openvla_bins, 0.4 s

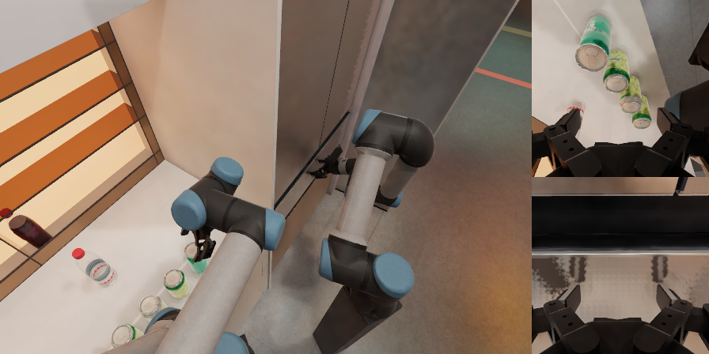R 245 -50 1494, -68 -1 74, 56 -66 50, 85. L -211 194 849, -43 73 53, 51 68 -52, 85. Camera 1313, 0 -61 -79

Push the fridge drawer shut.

126 127 129 128 128 127 255 128 128 128 128 128 128 255
